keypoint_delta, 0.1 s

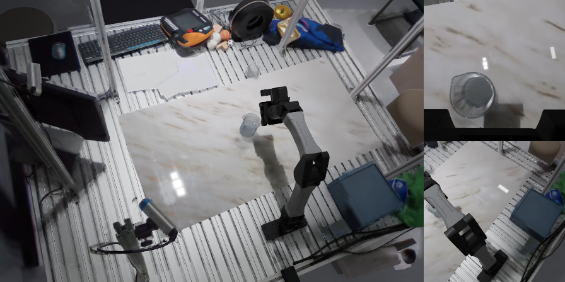R 428 1248 709, -8 90 44, 97 -2 23, 37. Camera 1399, 13 89 43, 99 -14 0

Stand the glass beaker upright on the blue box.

R497501503492499500501501501
